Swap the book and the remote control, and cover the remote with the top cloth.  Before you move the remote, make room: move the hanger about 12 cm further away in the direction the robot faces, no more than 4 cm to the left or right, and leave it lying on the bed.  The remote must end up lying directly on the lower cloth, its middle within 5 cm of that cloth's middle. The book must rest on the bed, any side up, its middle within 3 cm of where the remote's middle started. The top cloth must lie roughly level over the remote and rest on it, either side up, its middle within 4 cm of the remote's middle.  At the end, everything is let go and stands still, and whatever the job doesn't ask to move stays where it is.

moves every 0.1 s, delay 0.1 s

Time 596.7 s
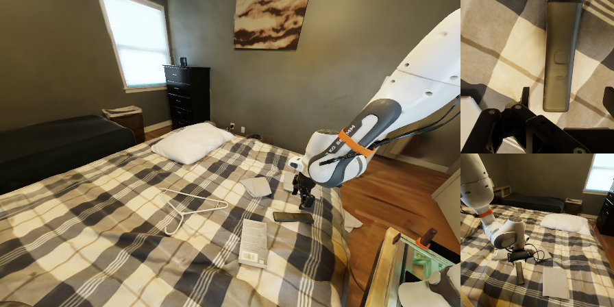C531 R586631368500600500500500400080e615472312

hold
hold
hold
hold
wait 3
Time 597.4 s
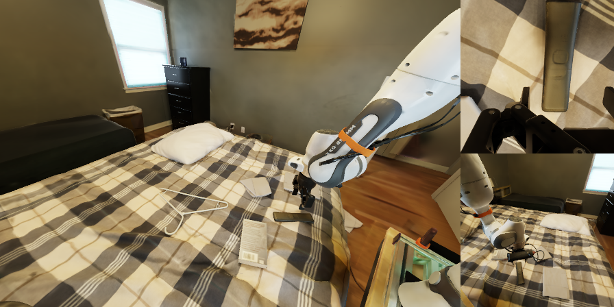C531 R586632367500600499500499400080e615472313

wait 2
R501514501
R502529500501501500500
R502542500501502500500
R502554501
R500558502
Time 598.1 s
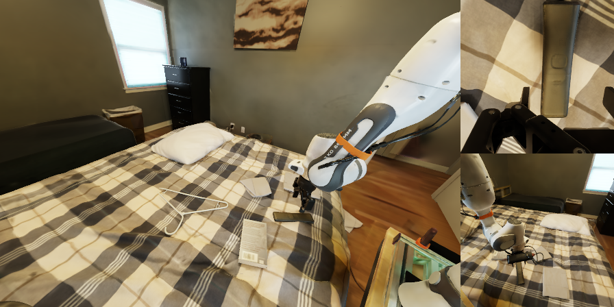C531 R587638366500600500498500400080e613475317

R499559505
R497552508
R496546509
R495536509
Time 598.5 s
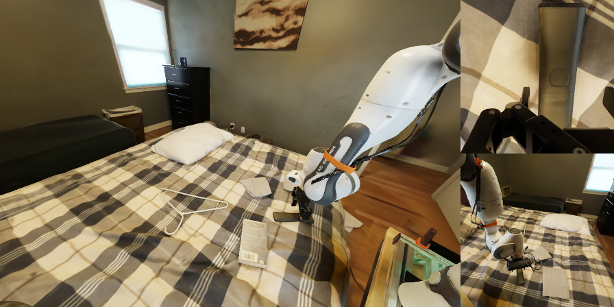C531 R589651365501600499498499400080e608484326

R494529508
R494521507501501501460
R495516506501501502460
R495512506501501502460
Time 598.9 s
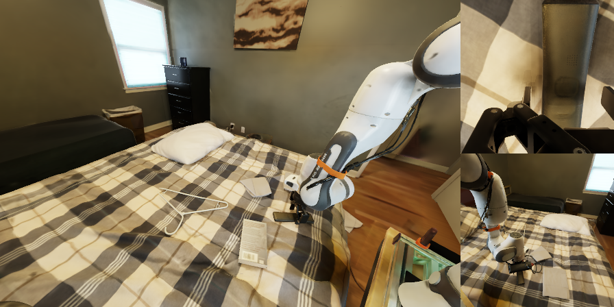C531 R588656366501600499498499400066e606488330

R496510505501500501460
R496509505501500501460
R496509505501500501460
R496498505501500501460
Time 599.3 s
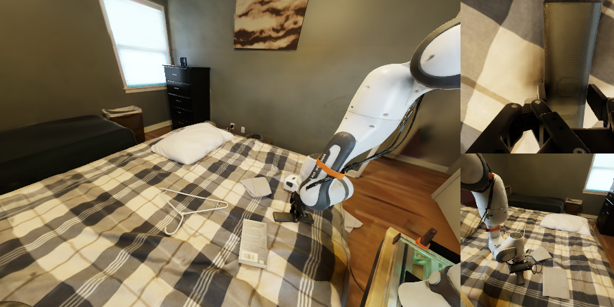C531 R588656366501600499498499400050e606489330

R496486506501500501460
R492470512
R490455516
R492460512
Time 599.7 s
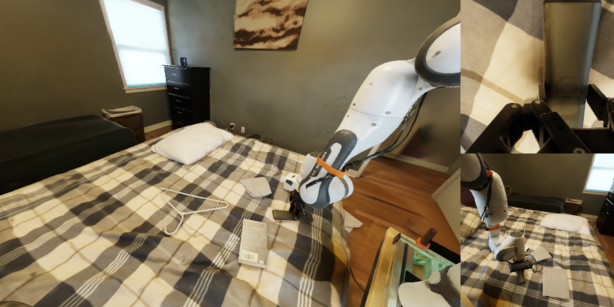C531 R586651368500600500497500400050e607486328

R495471507
R499485501
R502496497
R503501496
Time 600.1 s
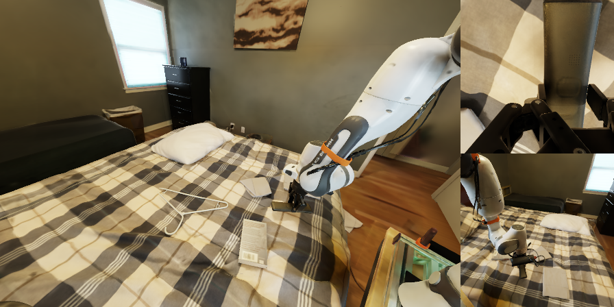C531 R585644371499600501498501400050e609481323

R502501498
hold
hold
hold
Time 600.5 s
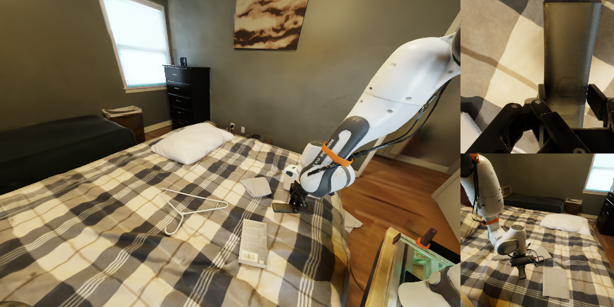C531 R586644370500600500498500400050e609481323

hold
R499500502
R499500502
R499500502
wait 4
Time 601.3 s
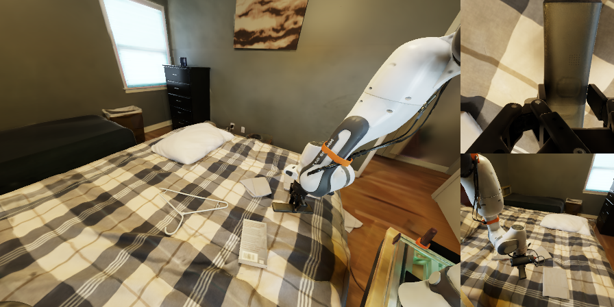C531 R585644370500600500497500400050e609481323

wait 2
R493500512
R486500525
R479500537
R476502543
R475506545500499500490
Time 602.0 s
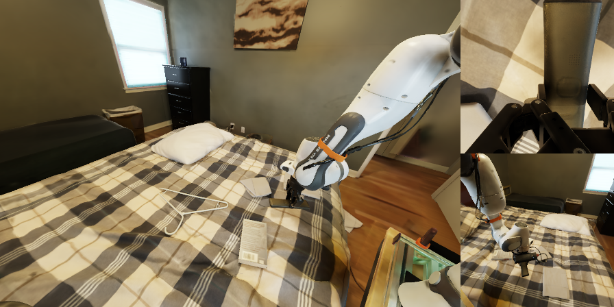C531 R582642377500600500497500400050e609481323

R475509544
R475511544
R475511545
R475511545500498499490
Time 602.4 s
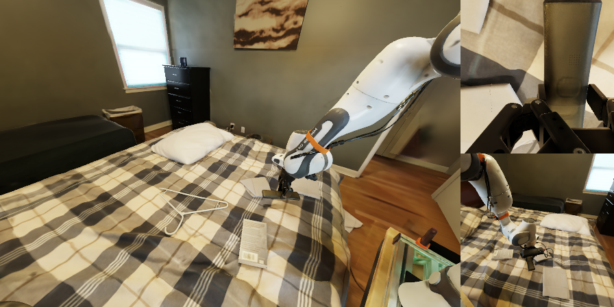C531 R574641391499600500498500400050e606486327

R474511546
R474511545
R474511545
R474512546e490534524
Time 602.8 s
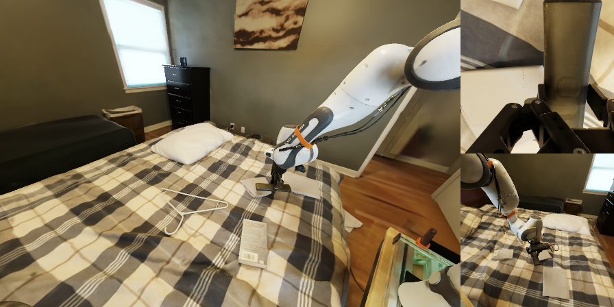C531 R567640403500600500499500400050e603491331

R473512546e491536524
R473515546499499500490
R474517543
R479518533
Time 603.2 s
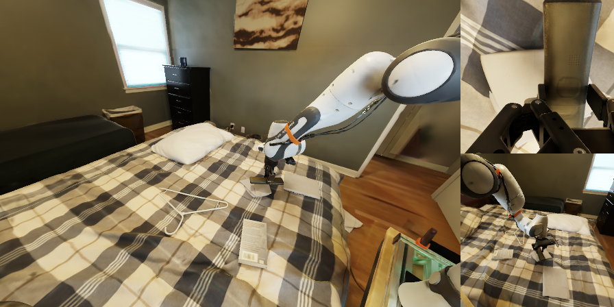C531 R561640416501600500500500400050e601498336

R483524526
R485527519499499501490
R487529515
R488526511
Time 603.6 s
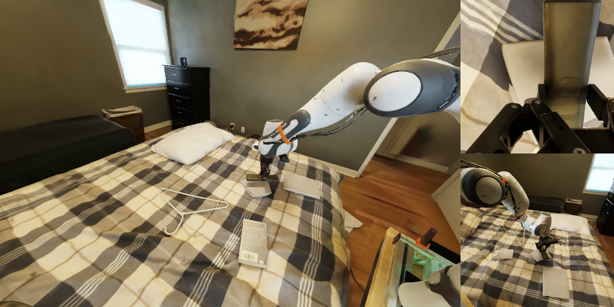C531 R557643423502600500500500400050e599505339

R491524508
R492522505
R493520504
R494520502
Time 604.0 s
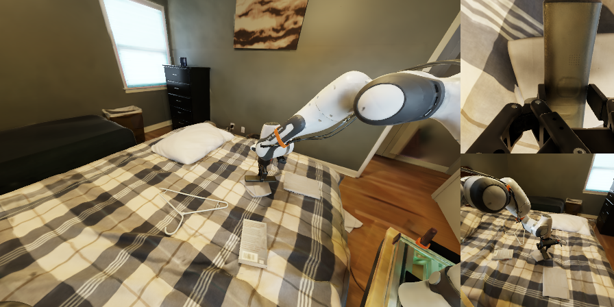C531 R556647425502600501501501400050e598510341

R495520501
R495520500
R496518500
R495515500499500502522
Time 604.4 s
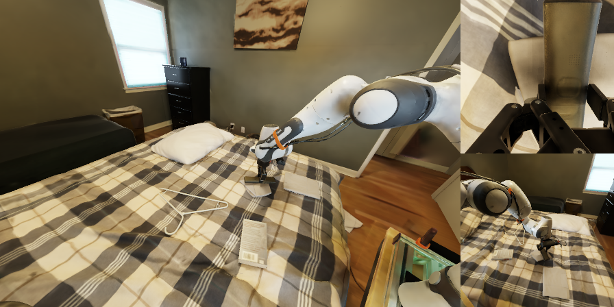C531 R556650425502600500501500400050e598512342

R495513500499500502522
R495511500499500502522
R496511499499500502515
R496512498499500502505
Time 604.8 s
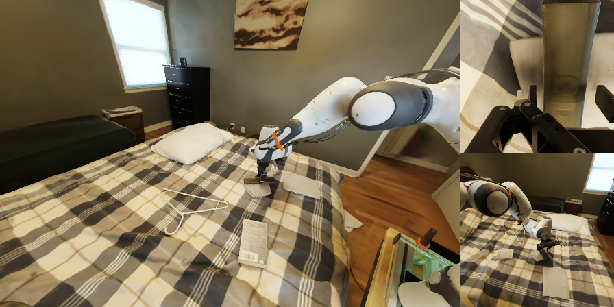C531 R555650426502600500501500400072e598513342

R497511498
R498509499
R499505501
R499501502
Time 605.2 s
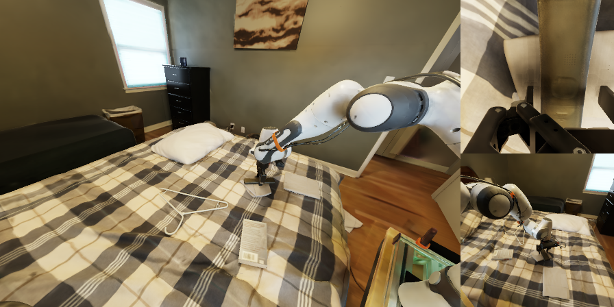C531 R555654425501600499500499400072e598515343

R499499502
R499498501
hold
hold
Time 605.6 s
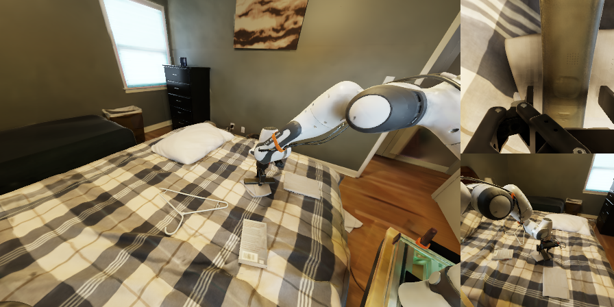C531 R555653425500600499500499400072e598515344

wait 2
R501500498
R501500498
R501500498
R501499498
R501499499
R501498499
R501498499
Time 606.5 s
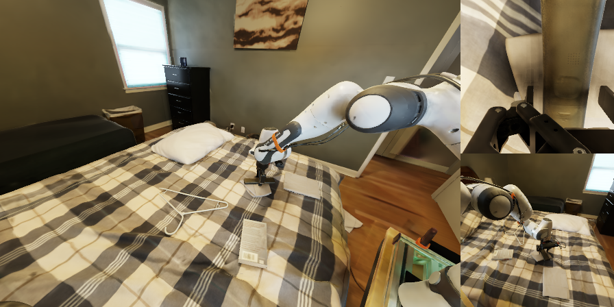C531 R555654425500600500501500400072e598515344

R500498499
R500498499
R500498499
R500498499
R500498499
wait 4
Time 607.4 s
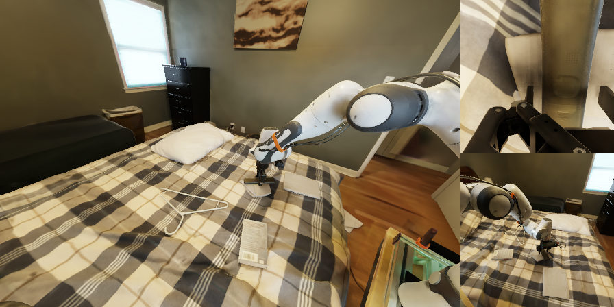C531 R555653425500600500501500400072e598513343

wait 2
R504479499
R507458498
R519454493503503499472
R532458486506506498472
R543471479508508498475
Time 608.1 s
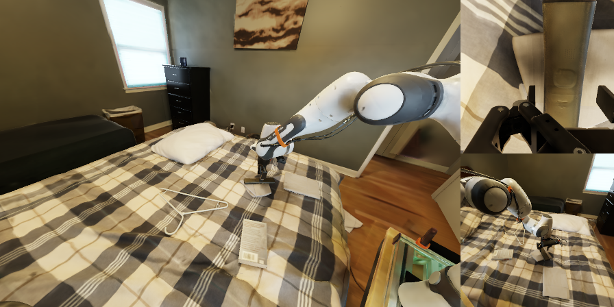C531 R556645426500600502500502400063e599508341

R547483475510510498486
R549490473510510498500
R548492474510511497500
R546491475510511498500
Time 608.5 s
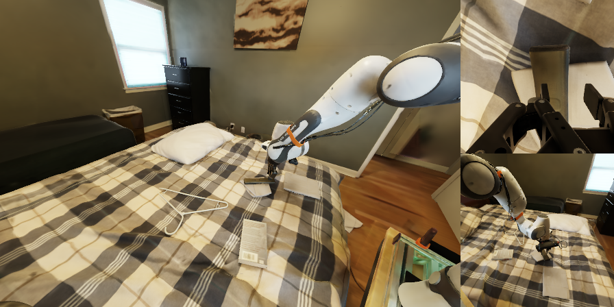C531 R572640420502599513491513401044e602496334

R545490477510511498500
R544489478510510499500
R543488479510510499500
R540489481510510499500
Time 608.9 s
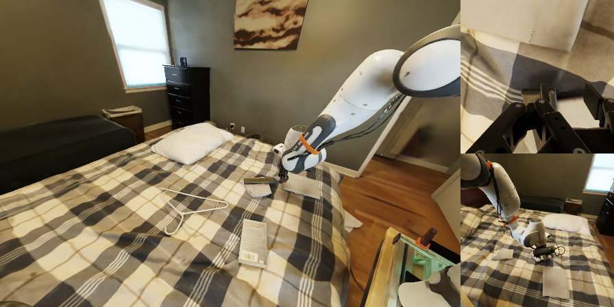C531 R584638415506598521484522404044e602490329

R534489484509509499500
R527491487508508499500
R516493493505505500500
R512494496505504500500
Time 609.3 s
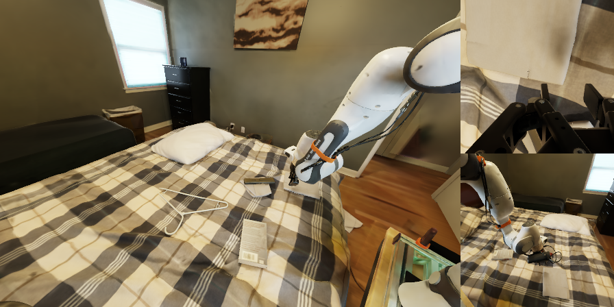C531 R595636409509595529477530408044e600487325

R510494500504504500500
R511494501504504500500
R509494501504504500500
R507494502504504501500
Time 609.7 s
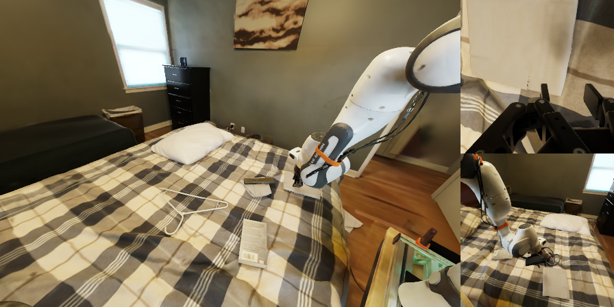C531 R600636407511594532474533409044e599486323

R506495502504503501500
R506495503503503501500
R506495503503503501500
R503495505503503501500
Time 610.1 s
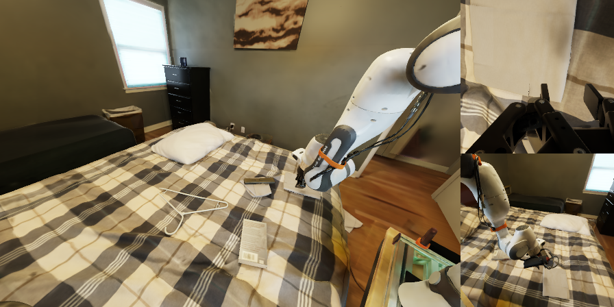C531 R603635405512593534473536411044e599486322

R500495506502503501500
R498495507
R497496507
R497496507
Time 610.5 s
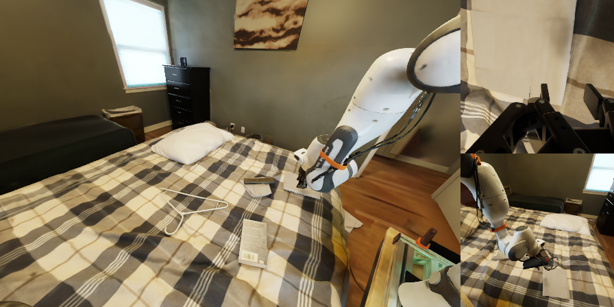C531 R604635405512593534472536411044e599486322

R497496507
R497497507
R498498506
R499499505
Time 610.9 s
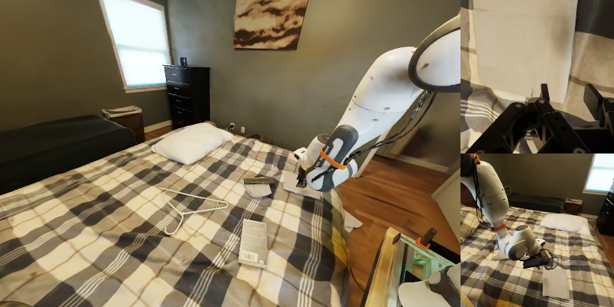C531 R603634406511593535471537412044e599486322

R500500503
R500501502
R500502501
R500503500
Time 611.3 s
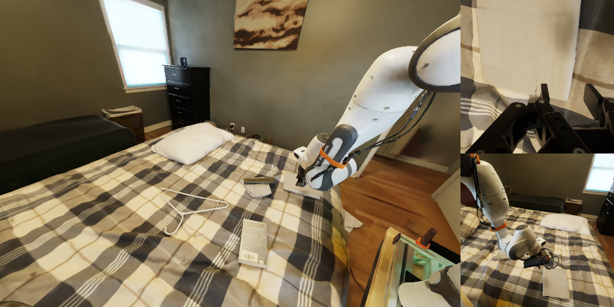C531 R603633407511593536470538412044e599485322

R501503499
R501503499
R500503500
R500502500
hold
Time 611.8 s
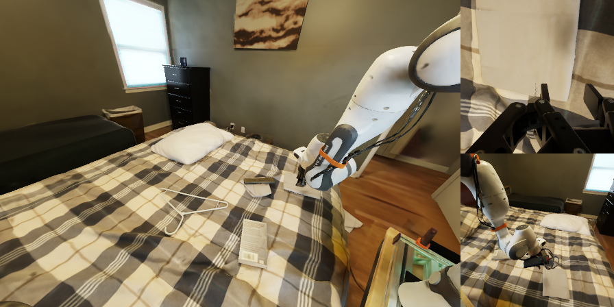C531 R603634406512593535470537412044e599486322

hold
hold
hold
hold
